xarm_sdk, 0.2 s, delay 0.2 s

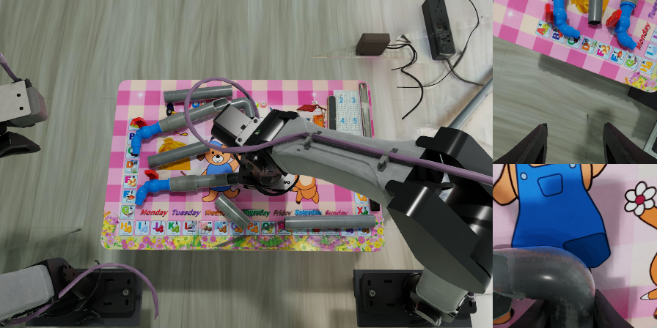R 214 -33 19, -1 -1 -100, -12 -99 1, 26. L 244 350 202, 11 -32 -94, -94 -35 1, 40. Camera 55 7 715, 27 0 -96, 0 -100 0
right.set_servo_cartesian([214.3, -32.7, 18.9, 179.3, 0.5, -7.0])
right.set_gripper_position(250)
left.set_servo_cartesian([244.4, 349.8, 202.0, 179.5, -20.1, -69.6])
left.set_gripper_position(377)

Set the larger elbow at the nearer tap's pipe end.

right.set_servo_cartesian([212.3, -31.8, 14.7, 178.9, 0.9, -6.4])
right.set_gripper_position(230)
left.set_servo_cartesian([244.4, 349.7, 201.9, 179.5, -20.1, -69.7])
left.set_gripper_position(382)
